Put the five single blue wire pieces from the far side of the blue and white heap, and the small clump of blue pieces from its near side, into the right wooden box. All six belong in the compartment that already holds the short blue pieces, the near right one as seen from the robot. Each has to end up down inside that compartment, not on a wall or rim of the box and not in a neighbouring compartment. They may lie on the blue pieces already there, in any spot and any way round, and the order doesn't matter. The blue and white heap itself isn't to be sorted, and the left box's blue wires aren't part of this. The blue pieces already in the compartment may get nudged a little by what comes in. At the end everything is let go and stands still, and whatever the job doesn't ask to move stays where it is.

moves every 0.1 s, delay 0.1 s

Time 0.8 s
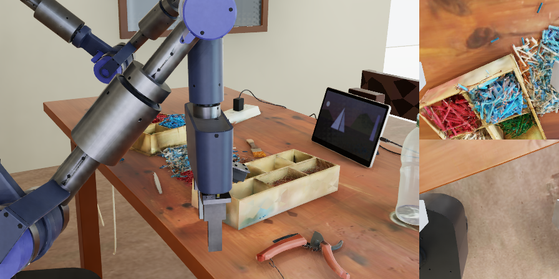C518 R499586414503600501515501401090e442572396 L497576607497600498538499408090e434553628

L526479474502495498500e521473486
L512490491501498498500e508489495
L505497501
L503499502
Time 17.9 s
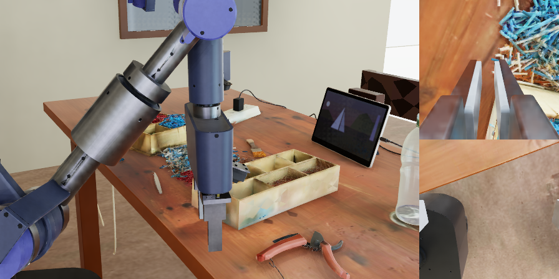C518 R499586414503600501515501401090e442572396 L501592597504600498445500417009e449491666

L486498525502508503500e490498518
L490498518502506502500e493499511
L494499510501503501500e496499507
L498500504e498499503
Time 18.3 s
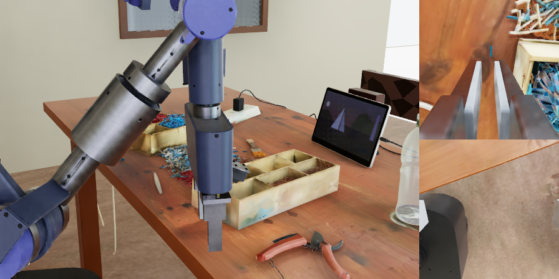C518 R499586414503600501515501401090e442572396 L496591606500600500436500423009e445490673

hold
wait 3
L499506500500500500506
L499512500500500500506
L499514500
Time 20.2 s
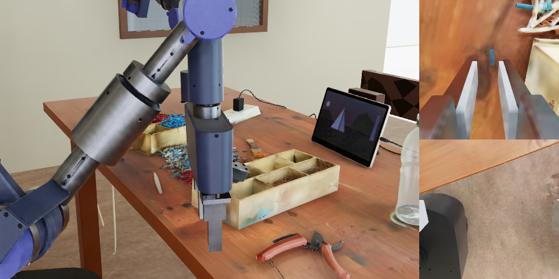C518 R499586414503600501515501401090e442572396 L494604607500600500435500424014e445496672

L500505500
L500505500
L500503500
L500503500
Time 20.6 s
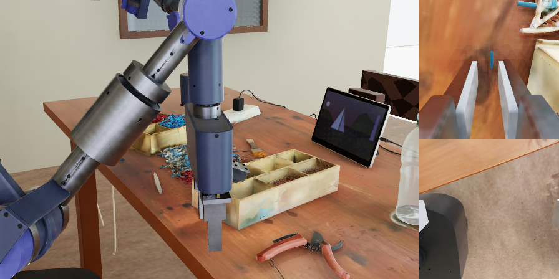C518 R499586414503600501515501401090e442572396 L494606607500600500435500424014e445497672

L500503500
L500503500
L500503500
L500503500
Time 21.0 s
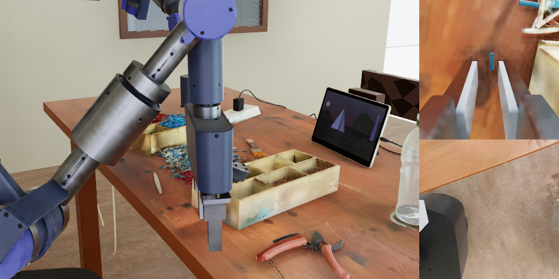C518 R499586414503600501515501401090e442572396 L494608607500600500435500424014e445498672

L500503500
L500502500
L500502500
L500503500
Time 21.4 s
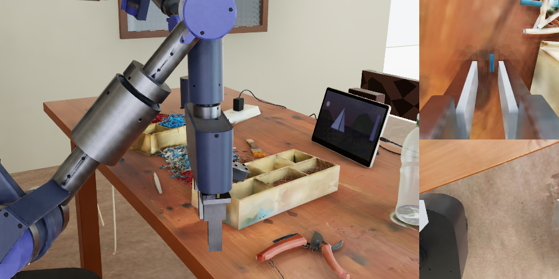C518 R499586414503600501515501401090e442572396 L494609607500600500435500424014e445498672

L500503500
L500503500
L500502499
L500502500
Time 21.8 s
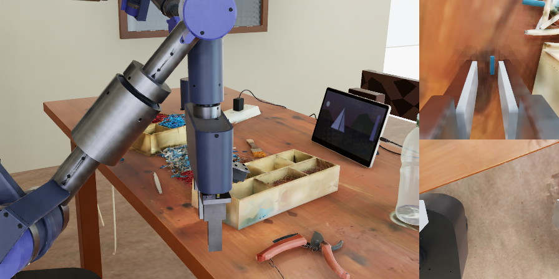C518 R499586414503600501515501401090e442572396 L494610607500600500435500424014e445499671

hold
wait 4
L500501500500500500495
L500501499500500500495
L500500500500500500495
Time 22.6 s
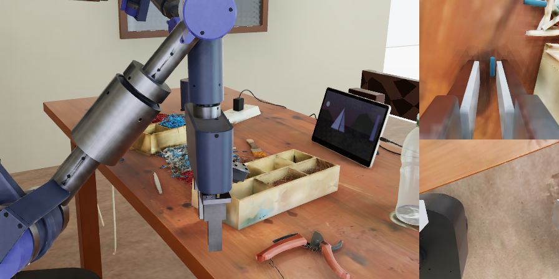C518 R499586414503600501515501401090e442572396 L494610607500600500435500424011e445499671

L500500500500500500495
L500500500500500500495
hold
hold
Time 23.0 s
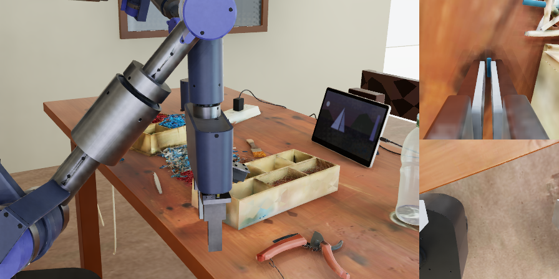C518 R499586414503600501515501401090e442572396 L494610607500600500435500424004e445499671

hold
L500494500500500500507
L500488500
L500486500
L500485500
L501485500
L501485500
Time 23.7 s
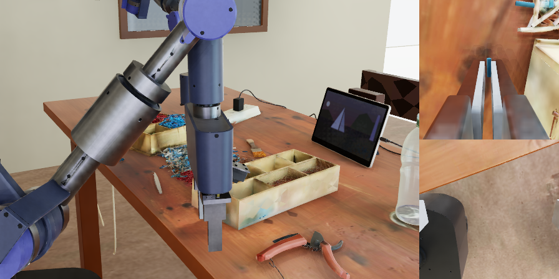C518 R499586414503600501515501401090e442572396 L494605607500600501435500424004e445496672

L500486500
L500486500
L500486500
L500486500
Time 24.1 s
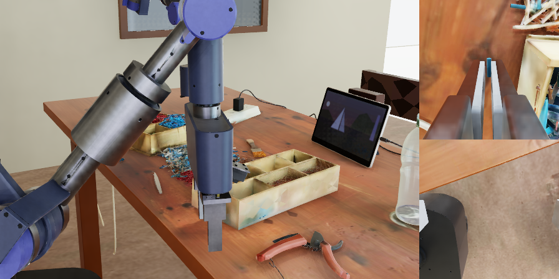C518 R499586414503600501515501401090e442572396 L494599607500600501435500424004e445493673

L500485500
L500485500
L501486500
L501486500
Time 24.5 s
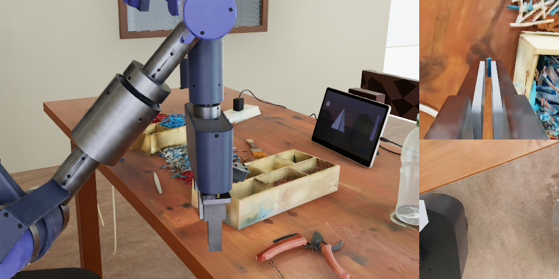C518 R499586414503600501515501401090e442572396 L494593607500600501435500424004e444491674

L500485500
L500486500
L500492500
L500498500
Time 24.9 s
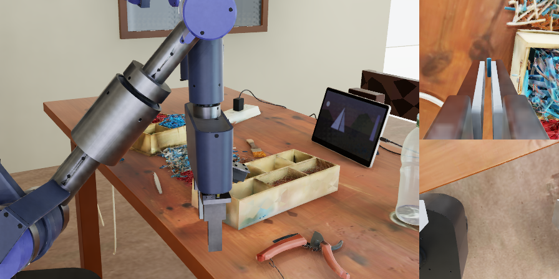C518 R499586414503600501515501401090e442572396 L494588607500600501435500424004e444488674

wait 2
L501500499e500500499
L505500494499498499500e503501496
L509501486498495498500e506501491
L513503480498492498500e509502485
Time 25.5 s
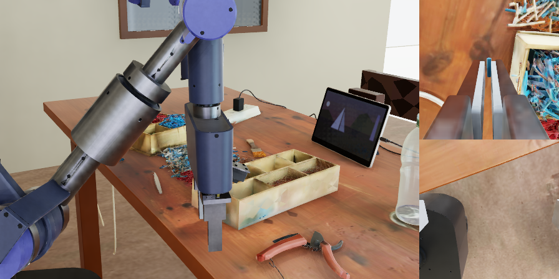C518 R499586414503600501515501401090e442572396 L495588606500600500437500422004e445488673

L517504473498490497500e512503479
L520503466497488496500e513504475
L521504459496486496500e514505472
L522504453496485496500e515505467
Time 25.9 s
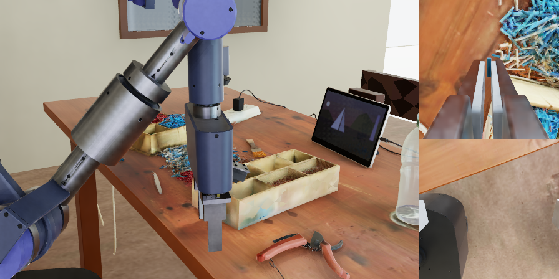C518 R499586414503600501515501401090e442572396 L503589594506600497452500412004e449489665

L522504448495485495500e515506464
L521504443493484495500e513506463
L520503439492482496500e512507460
L518502435491482496500e511507456
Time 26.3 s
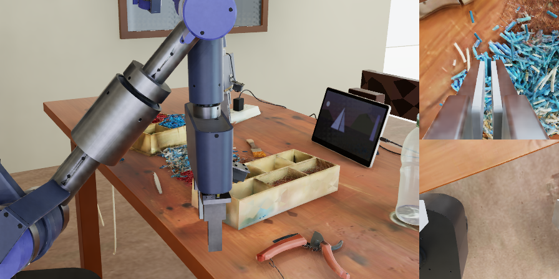C518 R499586414503600501515501401090e442572396 L513590572514599490476494403004e455492650

L515502432490482497500e509507455
L513501430489482497500e507508454
L509499428489483498500e504508453
L505498428488483499500e502508453
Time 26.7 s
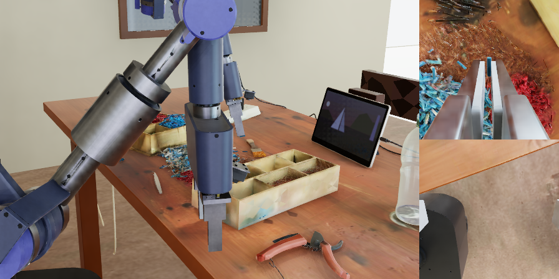C518 R499586414503600501515501401090e442572396 L520590543523595481504479402004e458495632

L502497428488483500500e500508454
L499496430488485500500e498508456
L496495433487486501500e496507459
L494495437488487502500e494506462
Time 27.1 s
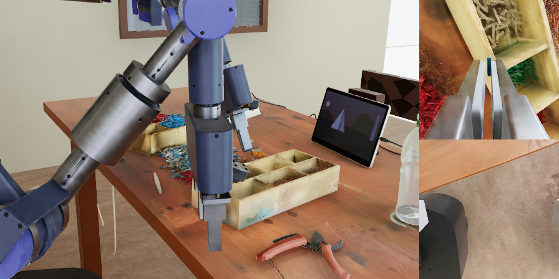C518 R499586414503600501515501401090e442572396 L521589514529591471528463412004e458498613

L491494441489488502500e493506464
L489494446489489502500e493505468
L490494454490491502500e493504473
L491494461492493502500e493503477
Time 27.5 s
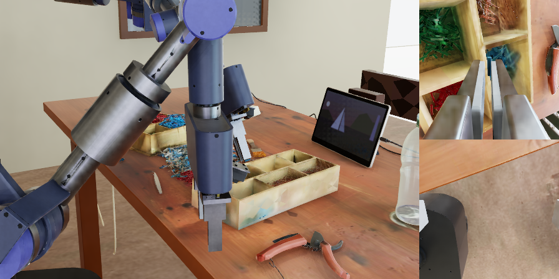C518 R499586414503600501515501401090e442572396 L518586491533586461545450426004e455500599

L492495469494494502500e494503481
L493497477495496502500e495502486
L496498486497498501500e497501493
L499499495e499500498
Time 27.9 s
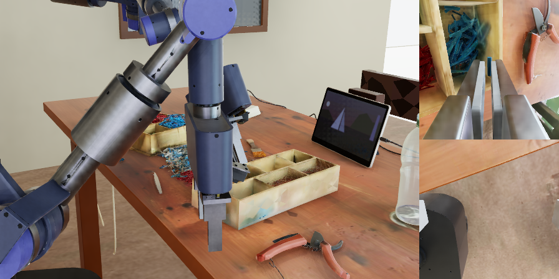C518 R499586414503600501515501401090e442572396 L515585479534584457551445434004e453501592

hold
hold
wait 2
L501505498e498504497
L505517494e493513487
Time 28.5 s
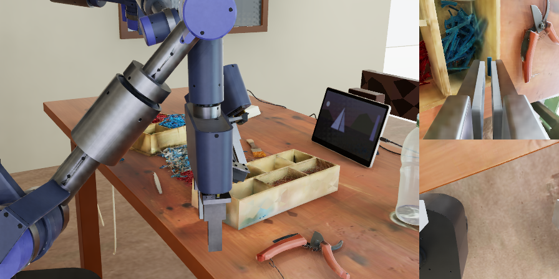C518 R499586414503600501515501401090e442572396 L515585478534583457552445435004e452502590

L508530489e486523477
L506536487500499500500e481528472
L503534490e481526474
L500524493e486517482
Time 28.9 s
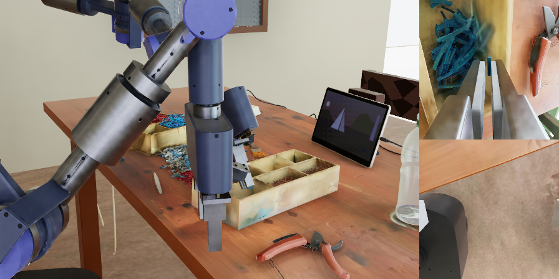C518 R499586414503600501515501401090e442572396 L518596475535583457552444436004e448510582

L499510497e494507492
L499502499
hold
hold
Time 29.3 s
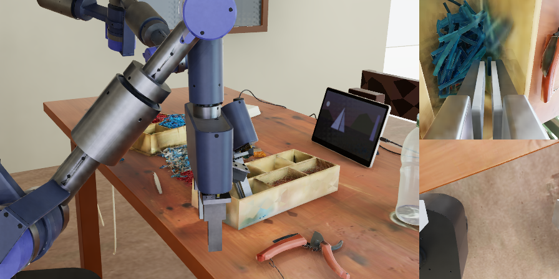C518 R499586414503600501515501401090e442572396 L518601473535583457553445436004e445514579

hold
L500500500500499500514
L501500500500499500506
hold
hold
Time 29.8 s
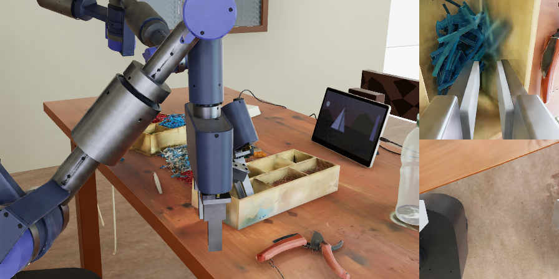C518 R499586414503600501515501401090e442572396 L518601473535583457553445436010e444514579

hold
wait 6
L500492500e504495504
L499474501e512482512
L497455504e519467521
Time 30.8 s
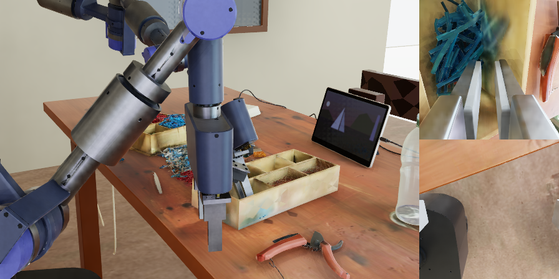C518 R499586414503600501515501401090e442572396 L517599472534583457553445436009e446511580

L497444510e521459527
L496447513e518460527
L496464509e511472518
L499485505e504488508
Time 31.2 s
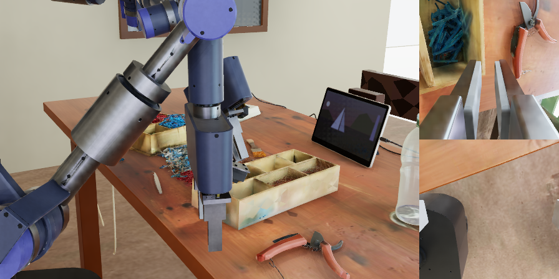C518 R499586414503600501515501401090e442572396 L515578475535583457552444436009e452498588

L501497502
hold
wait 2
L502503509501500501500e502500506
L507512535504499502500e507501521
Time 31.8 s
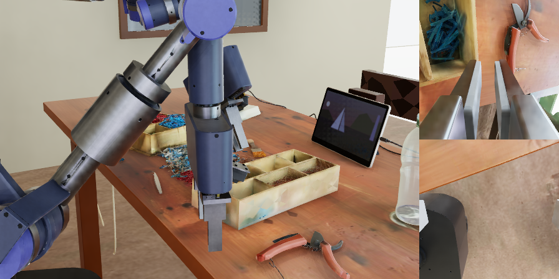C518 R499586414503600501515501401090e442572396 L515576476535583457553444436009e454495592

L511522570509498505500e512501541
L512530601513497507500e513502559
L505533623514496509500e511502573
L494533637515497511500e505501584
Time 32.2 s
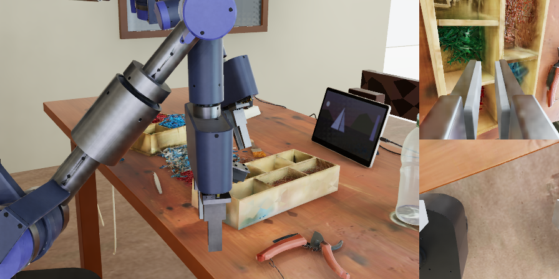C518 R499586414503600501515501401090e442572396 L518585509529591470558458430009e457495609

L483529642515498513500e498501586
L471524636514498514500e490501584
L463518623512498513500e484500577
L460512602510499512500e481499565
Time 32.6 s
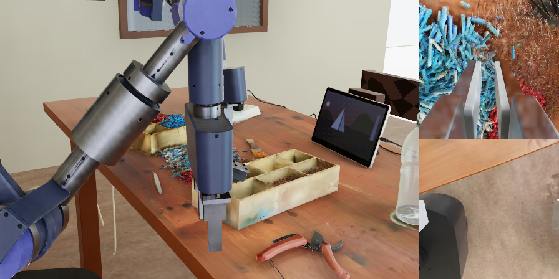C518 R499586414503600501515501401090e442572396 L509597565512599491565485425009e456496643

L465507577507499510500e483499549
L477503545504499506500e488499530
L491501517e495500512
L499500503
